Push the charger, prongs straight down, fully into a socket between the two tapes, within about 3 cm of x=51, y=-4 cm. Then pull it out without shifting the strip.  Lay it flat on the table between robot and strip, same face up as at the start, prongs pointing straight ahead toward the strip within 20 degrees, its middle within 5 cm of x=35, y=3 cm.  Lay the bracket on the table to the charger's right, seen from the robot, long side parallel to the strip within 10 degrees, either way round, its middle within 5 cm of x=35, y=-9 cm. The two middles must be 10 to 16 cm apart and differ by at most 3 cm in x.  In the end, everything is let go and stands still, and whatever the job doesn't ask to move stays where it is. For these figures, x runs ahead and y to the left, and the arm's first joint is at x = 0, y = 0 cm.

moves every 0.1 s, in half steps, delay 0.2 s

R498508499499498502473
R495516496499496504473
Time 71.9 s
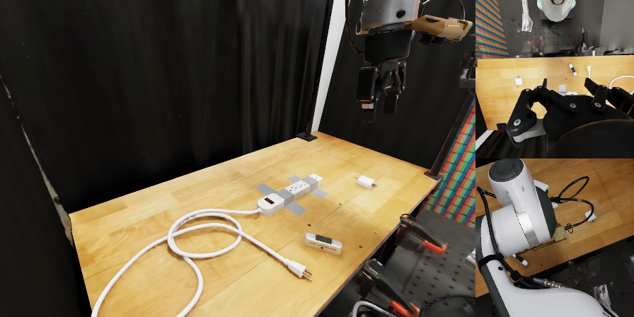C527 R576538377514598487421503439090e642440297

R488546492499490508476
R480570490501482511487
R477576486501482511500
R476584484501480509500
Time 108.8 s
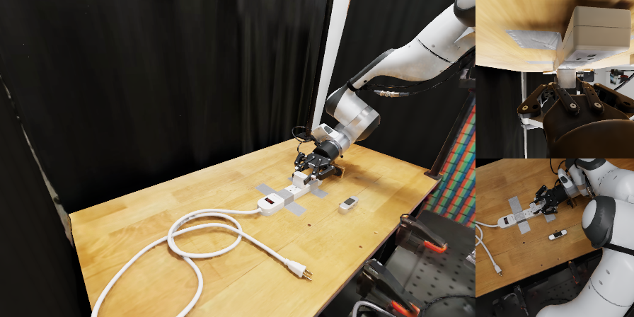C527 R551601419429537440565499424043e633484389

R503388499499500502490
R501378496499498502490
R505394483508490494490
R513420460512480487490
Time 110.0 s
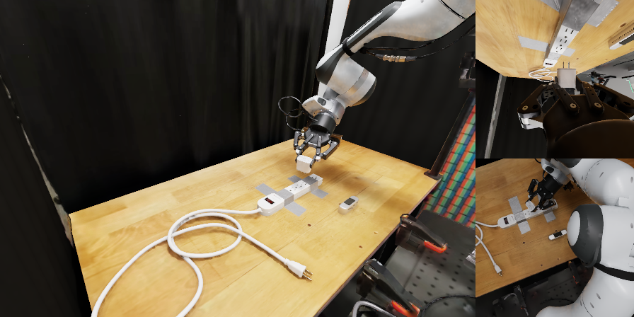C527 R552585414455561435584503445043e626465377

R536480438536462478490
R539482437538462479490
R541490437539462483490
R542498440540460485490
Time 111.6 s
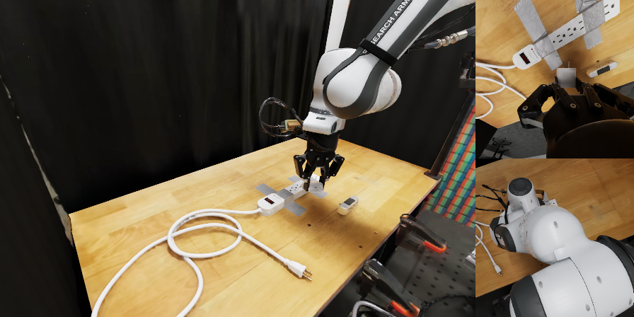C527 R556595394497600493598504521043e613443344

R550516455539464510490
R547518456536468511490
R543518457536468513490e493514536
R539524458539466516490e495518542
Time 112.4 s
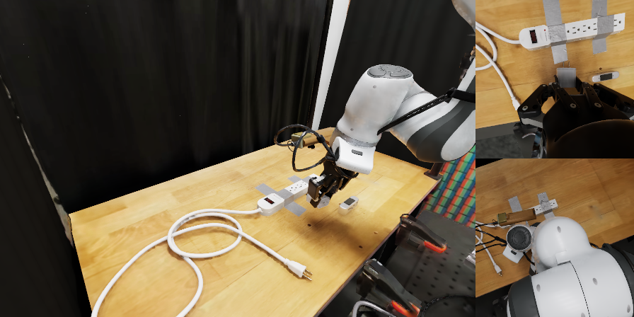C527 R557598384487597519586502550043e613443343

R553580506523484514490e493542588
R541574522521490513490e494542584
R526566529517494514490e496540578
R512556529513498512490e500536567
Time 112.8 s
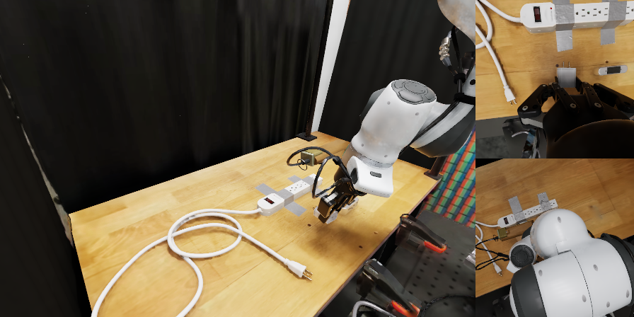C527 R562604377485596523582499557043e612445348

R501538523508502509490
R498526518505506506490
R503518518506506502490
R507516519508506502490
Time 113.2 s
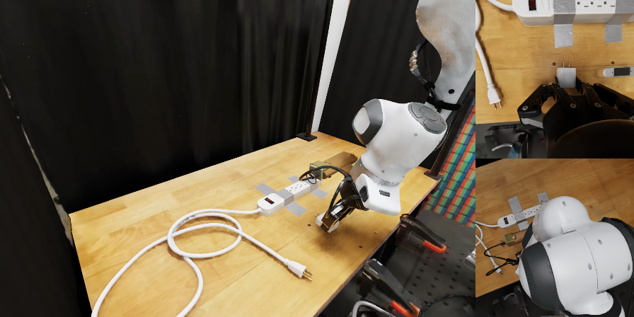C527 R564612378479594525580501560043e611450357

R509512518508504501490
R510510516506504500490
R512508516506504500490
R512508514506506500490
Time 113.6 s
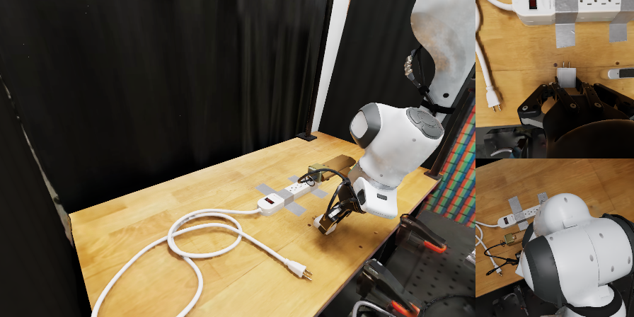C527 R563614378478594526580502560043e611452359

R512508514506506500490
R512508514507506498490
R513508512505504497490
R513508511505504497490
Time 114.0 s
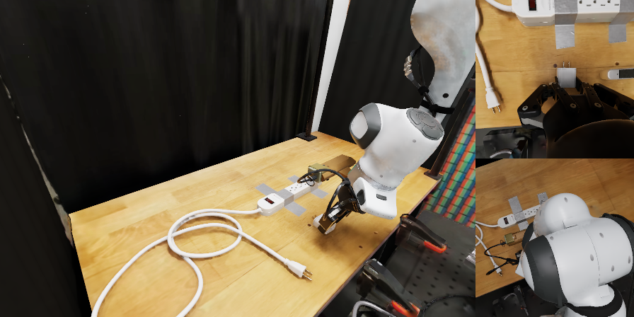C527 R563614379478594526580502560043e611452359

R513508511505504497490
R510504509505504497529
R506500506505504497529
R506490506505504497529
R506480506505504497522
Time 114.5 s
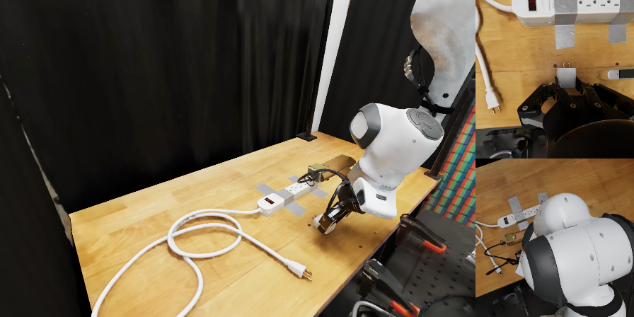C527 R563614379478594526580502560047e611452359

R506452508505504497512
R503426509
R500398515
R500376521507500498500
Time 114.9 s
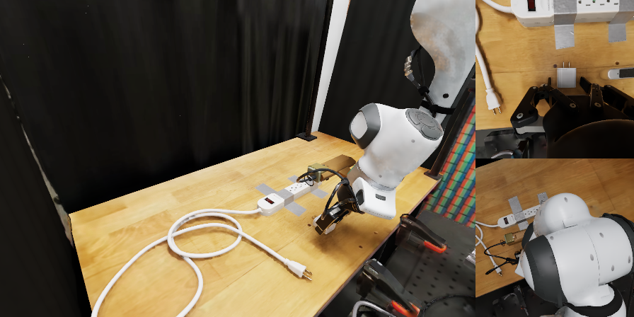C527 R562613379478594526581502559073e612451358

R500372525507500498500
R501374523509500499500
R505398516509500499500
R508418509509500499500
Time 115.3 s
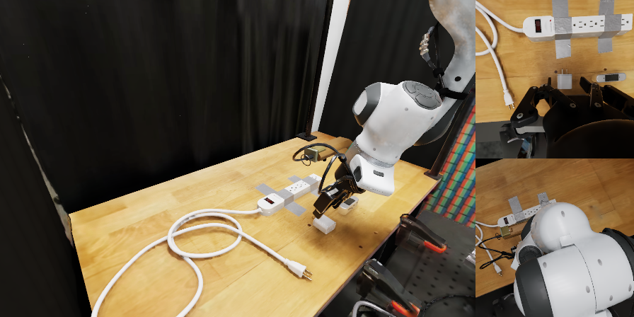C527 R559601381479594525581503559073e613445348

R515446500507500498500
R516464495
R517474493
R514478494
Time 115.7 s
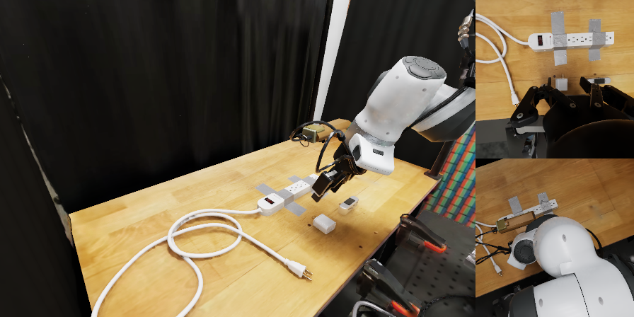C527 R558592384479594527581501559073e615441338

R512480495
R510480495
R508480496
R505484497
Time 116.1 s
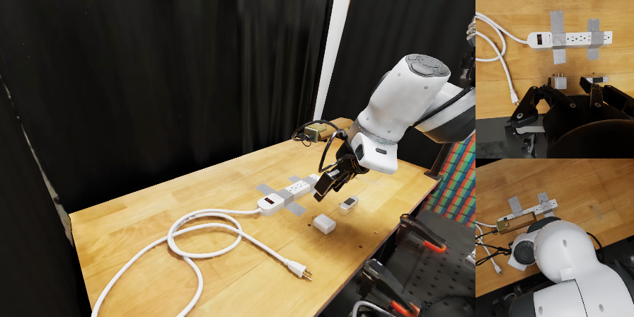C527 R559591384480594527581500559073e616440335

R504490499
R502496501
hold
R497504501
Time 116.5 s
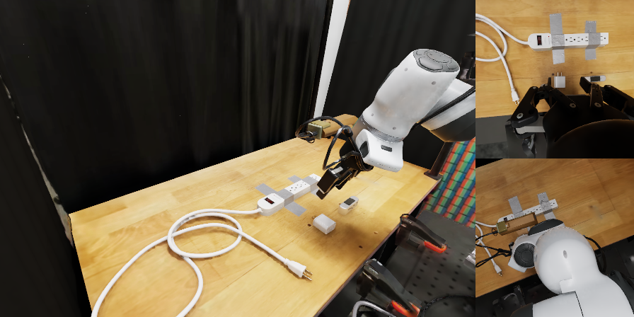C527 R560588383479594529581500559073e617439332

R497506501
R497506501
R497506501
R497506501
R497506501
R497506501
R497504501
R497502503
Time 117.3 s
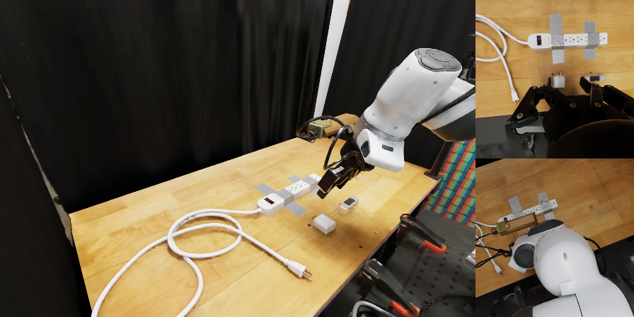C527 R561588383479593529581500559073e617439331

R496500505
R496500505
hold
hold
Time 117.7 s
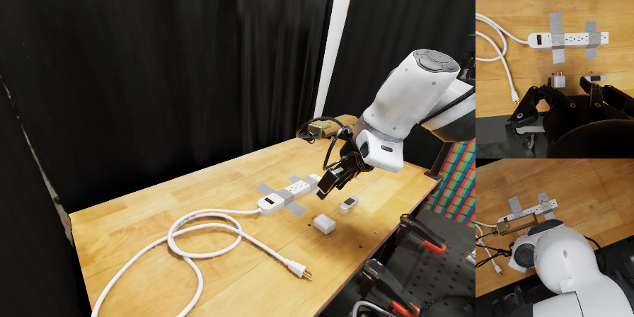C527 R560589383479594528581500559073e617439332

hold
hold
hold
hold
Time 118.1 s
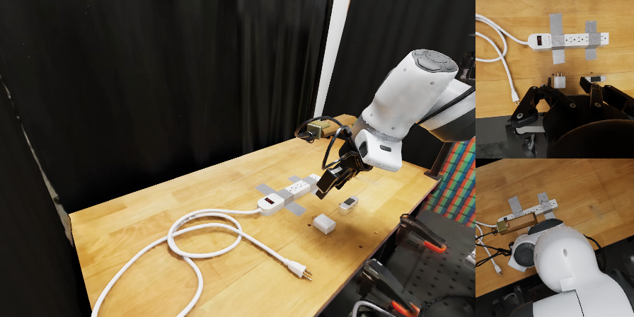C527 R560589383479594528581500559073e617439332

hold
hold
hold
hold
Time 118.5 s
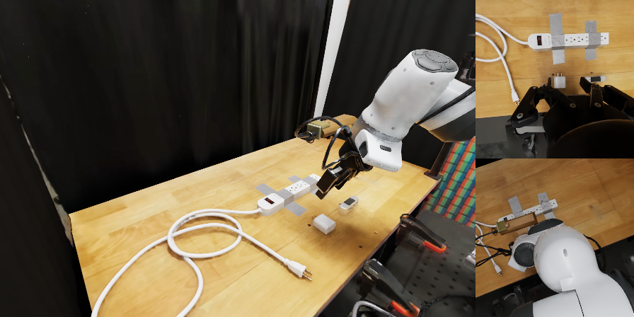C527 R560589383479594528581500559073e617439332

hold
hold
hold
hold
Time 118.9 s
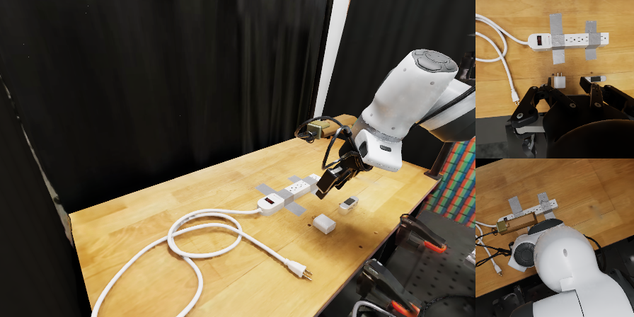C527 R560589383479594528581500559073e617439332

hold
hold
hold
hold
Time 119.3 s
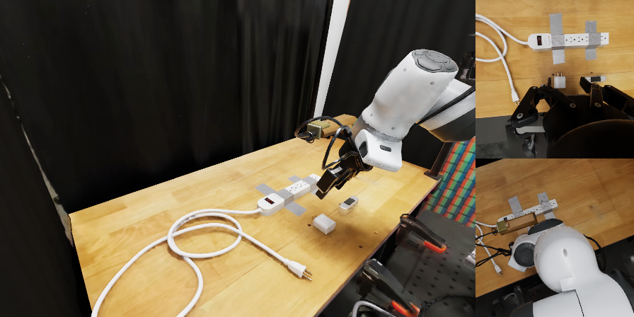C527 R560589383479594528581500559073e617439332

done
